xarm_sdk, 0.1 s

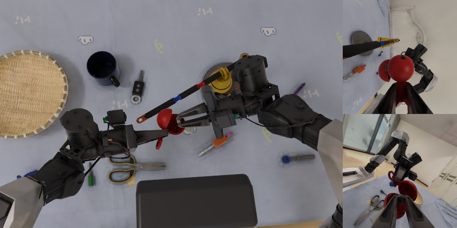R 325 -6 281, -12 96 -24, 82 23 52, 14. L 296 42 284, 11 -99 -12, -5 -13 99, 15. Camera 168 32 1002, 23 -2 -97, -8 -100 0
right.set_servo_cartesian([324.7, -5.7, 280.9, 114.9, -55.3, 166.3])
right.set_gripper_position(129)
left.set_servo_cartesian([295.6, 42.3, 284.5, 97.2, -3.5, 5.7])
left.set_gripper_position(136)

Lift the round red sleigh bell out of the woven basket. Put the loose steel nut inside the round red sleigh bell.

right.set_servo_cartesian([324.4, -5.3, 278.4, 116.0, -55.7, 165.3])
right.set_gripper_position(0)
left.set_gripper_position(0)
